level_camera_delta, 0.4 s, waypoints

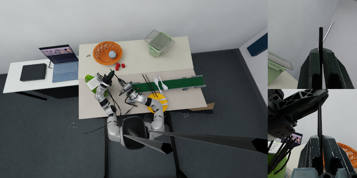R -116 733 303, -68 -25 70, 73 -8 68, 5. L -151 673 336, 62 -52 59, 33 -51 -79, 5. Camera 987, -1 95 30, 100 1 0

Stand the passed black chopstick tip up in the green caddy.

R513493489499500498517 L496499498500499502495
